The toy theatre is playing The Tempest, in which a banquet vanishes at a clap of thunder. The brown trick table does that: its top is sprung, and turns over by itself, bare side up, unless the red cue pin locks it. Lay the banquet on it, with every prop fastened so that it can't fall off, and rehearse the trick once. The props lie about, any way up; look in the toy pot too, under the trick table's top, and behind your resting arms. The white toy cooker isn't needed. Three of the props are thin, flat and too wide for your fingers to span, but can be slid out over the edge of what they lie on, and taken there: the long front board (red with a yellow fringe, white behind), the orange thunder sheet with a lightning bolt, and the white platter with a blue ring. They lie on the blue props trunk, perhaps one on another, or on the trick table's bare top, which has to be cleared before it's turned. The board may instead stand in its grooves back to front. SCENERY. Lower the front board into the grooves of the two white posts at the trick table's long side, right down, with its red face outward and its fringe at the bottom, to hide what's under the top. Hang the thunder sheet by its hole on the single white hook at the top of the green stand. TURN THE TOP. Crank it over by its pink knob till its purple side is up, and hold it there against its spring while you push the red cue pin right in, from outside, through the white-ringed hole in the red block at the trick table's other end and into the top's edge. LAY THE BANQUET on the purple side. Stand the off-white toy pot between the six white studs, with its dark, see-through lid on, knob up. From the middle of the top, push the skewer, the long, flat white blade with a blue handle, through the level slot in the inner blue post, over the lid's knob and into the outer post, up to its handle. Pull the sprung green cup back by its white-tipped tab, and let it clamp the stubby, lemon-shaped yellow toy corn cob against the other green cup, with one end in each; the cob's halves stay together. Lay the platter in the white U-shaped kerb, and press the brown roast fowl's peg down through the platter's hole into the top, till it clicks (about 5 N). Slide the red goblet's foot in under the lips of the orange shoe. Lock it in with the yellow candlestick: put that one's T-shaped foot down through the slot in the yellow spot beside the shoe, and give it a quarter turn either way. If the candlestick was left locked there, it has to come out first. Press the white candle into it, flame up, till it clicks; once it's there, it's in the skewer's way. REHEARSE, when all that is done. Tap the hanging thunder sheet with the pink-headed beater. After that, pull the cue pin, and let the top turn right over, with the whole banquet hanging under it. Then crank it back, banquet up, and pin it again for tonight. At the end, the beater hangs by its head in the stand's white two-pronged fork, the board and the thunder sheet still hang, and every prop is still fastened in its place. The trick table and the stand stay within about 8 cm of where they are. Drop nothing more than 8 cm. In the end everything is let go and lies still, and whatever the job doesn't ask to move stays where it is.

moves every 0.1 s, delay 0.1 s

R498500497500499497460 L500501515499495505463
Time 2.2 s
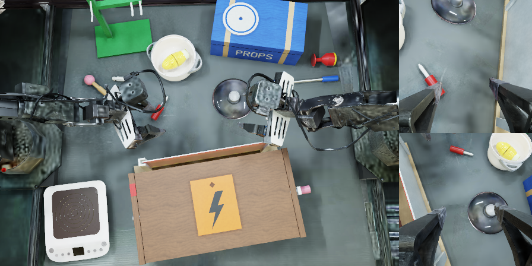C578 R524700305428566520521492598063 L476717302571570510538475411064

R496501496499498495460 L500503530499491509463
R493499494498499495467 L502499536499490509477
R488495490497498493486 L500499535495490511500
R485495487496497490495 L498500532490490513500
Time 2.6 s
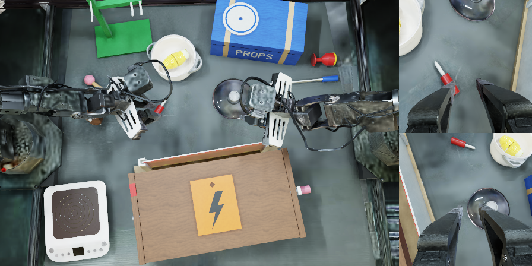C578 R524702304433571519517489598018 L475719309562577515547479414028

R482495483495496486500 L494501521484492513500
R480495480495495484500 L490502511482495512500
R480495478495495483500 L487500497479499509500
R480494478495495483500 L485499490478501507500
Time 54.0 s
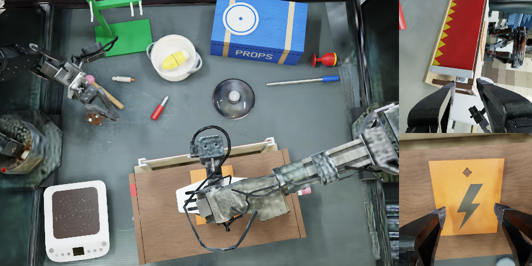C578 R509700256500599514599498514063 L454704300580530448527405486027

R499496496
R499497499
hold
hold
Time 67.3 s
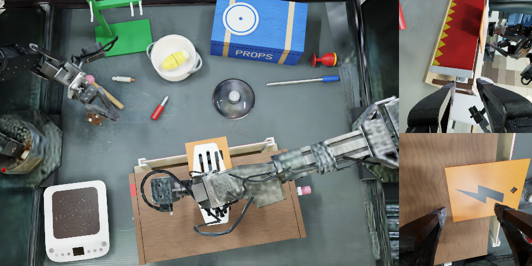C578 R508698265499599514486486598063 L454704300580530448527405486027

hold
R491493509501503505500 L514501495498505499500
R482485518503506510500 L528502492496509497500
R480482520503507511500 L529501490497510496500
R477481526503508512500 L532501491496511495500
R475479528503509514500 L536501492495512494500
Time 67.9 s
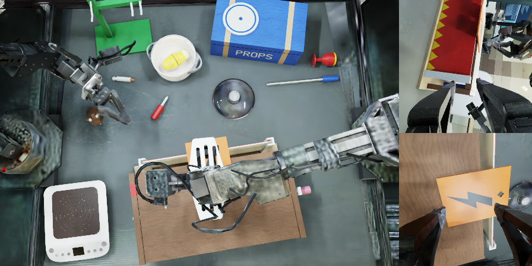C578 R503694268490598517493483598063 L462705297575526440523404487027

R478481525503508512500 L531501492496511494500
R478480526504508512500 L532500491496511494500
R477479526504509513500 L536500491496512494500
R480482523503508512500 L531500492497511495500
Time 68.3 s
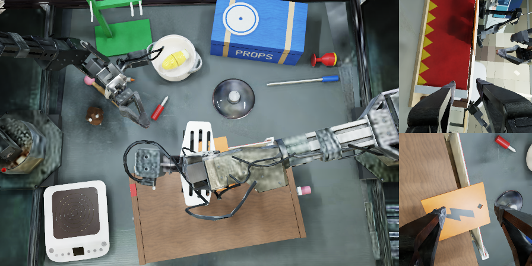C578 R496687276478595521505479598063 L473706295568518429516402490027

R480481526504508513500 L532499490496511494500
R479479528504509514500 L535499491495512494500
R482481524504507512500 L529499492496510495500
R482479525504508513500 L531498490496511495500
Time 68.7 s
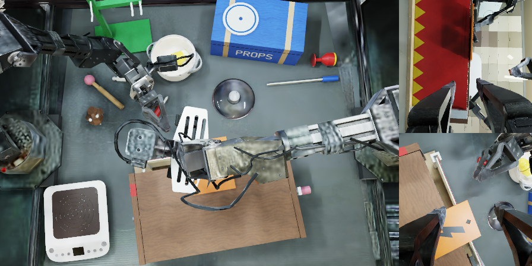C578 R488681283465589528519477596063 L485707291557509418508401494027

R480477528505510515500 L535498491495512494500
R484482522503507512500 L526497493497509495500
R485481524504507513500 L513496495499505496500
R484478527505510515500 L505495499
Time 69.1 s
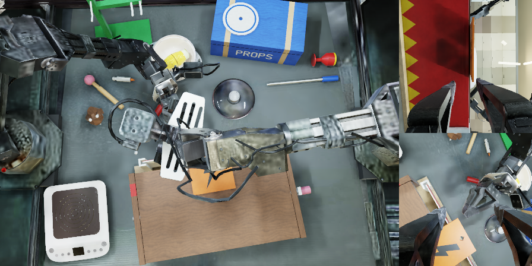C578 R483675289456583534529477593063 L493708289549504413504400498027

R483476530506511517500 L503495501
R484476531506511518500 L503494501
R486476531506511518500 L503494501
R489478531506511517500 L502495500
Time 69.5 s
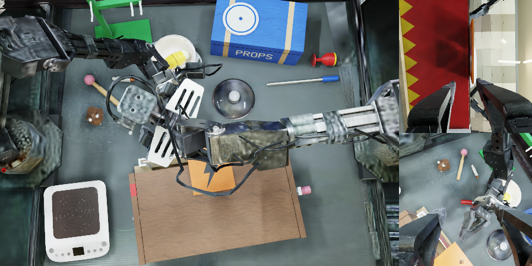C578 R477667297445571544546481587063 L494708289548503412503400498027

R491481530507511516500 L501496501
R493481529507511516500 L501496500
R496488521505508510500 L501497500
R497490519505507509500 L500497500
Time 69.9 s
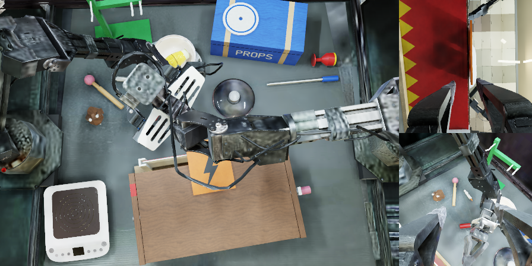C578 R474659304438556555560489579063 L494707290548503413503400498027

R498490519505507510500 L500497500
R498490518505507509500 L500498500
R499493516504505506500
R500495514503504505500
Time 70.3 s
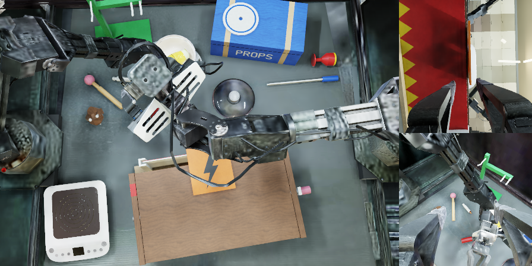C578 R472655308436546562567494574063 L494707290548503413502400498027

R500496513503504504500
R500496514503504504500
R500496514504504504500
R500496513504504504500
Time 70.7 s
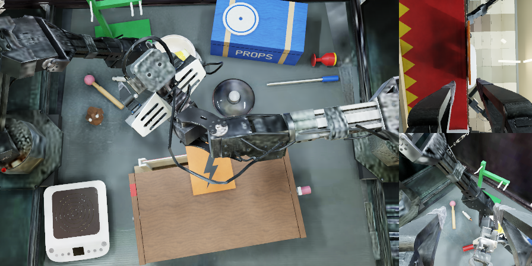C578 R472653311435541565570497571063 L494707290548503413502400498027

R500498514503505504500
R500500511503504503500
R500503509502503500500
R500505508
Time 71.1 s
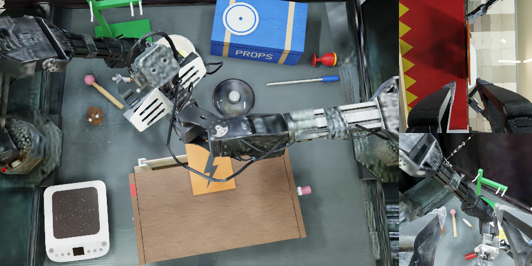C578 R472650312435535568573501569063 L494707290548503413502400498027

R499507507
R499507507
R499506506
R499506506
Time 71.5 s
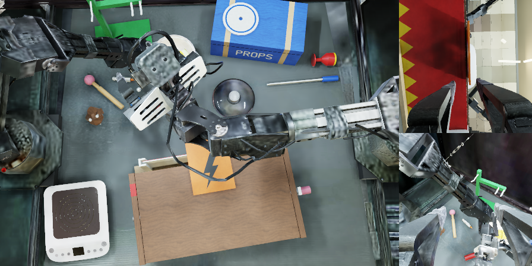C578 R472650313436535568573501568063 L494707290548503413502400498027

R498506503
R498506502
R498504500
hold
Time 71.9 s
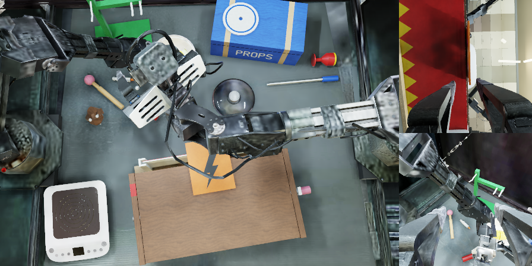C578 R472652314437536569574499568063 L494707290548503413502400498027

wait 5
L503500494
L506500489499500500500
L506500490
L506500490
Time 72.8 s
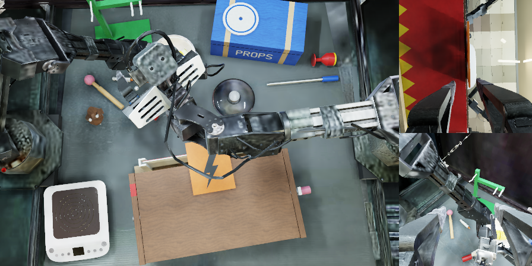C578 R472652314437536569574499568063 L495706288548503412502400498027

L506501492
L507501491
L505501494
L504501494499500500500
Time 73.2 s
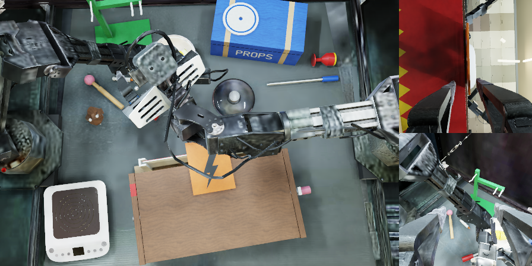C578 R472652314437535569574499568063 L497706285548502412502400498027

L505501495
L505502493
L505503492499500501500
L504502495
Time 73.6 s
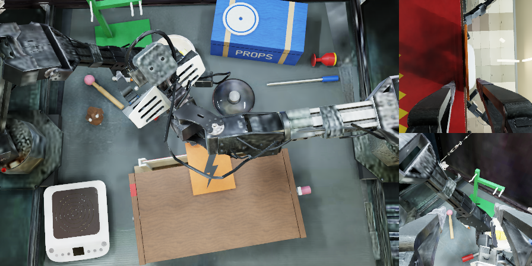C578 R472652314437535569574499568063 L499706283548502412501400499027

L503504497
L502504499
L501504500
L502504501
L501504500
L501504500
L500503499
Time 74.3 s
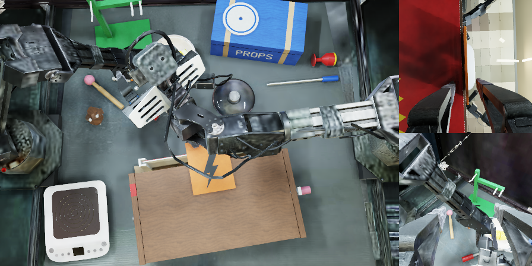C578 R472652314437535569574499568063 L499705282548501412501400499027

L500503499
hold
hold
hold
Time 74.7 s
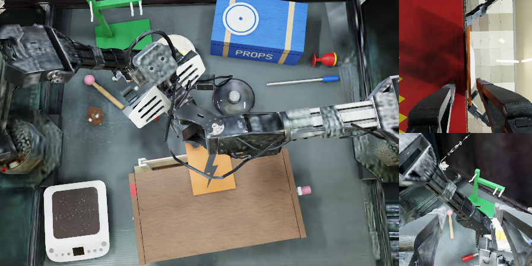C578 R472652314437535569574499568063 L500706282548501412502400499027

hold
L500500501500500500473
L500500501499499500473
L500500501500500500487
hold
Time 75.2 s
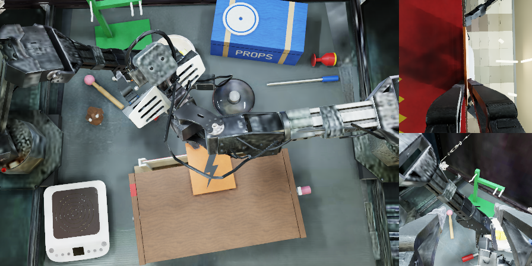C578 R472652314437535569574499568063 L500706282548501412502400500004

hold
L499502500
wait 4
L499487500
L499473500
L489469509505500500498
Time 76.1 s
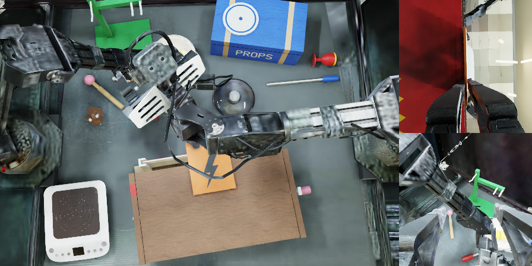C578 R472652314437535569574499568063 L500705282548502412503400500003

L479470518509500499498
L481478520509499499498
L478483525510498499498
L473487525512499500498
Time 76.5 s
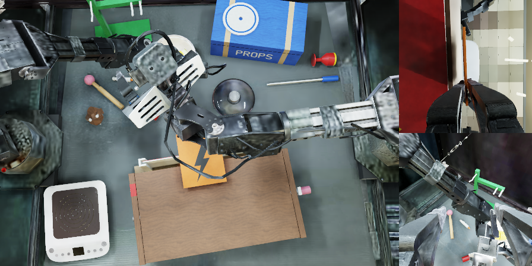C578 R472652314437535569574499568063 L494698286547511412504401490003

L470487527513500500498
L470487530513499501498
L469487530514499501498
L470488527513499501498
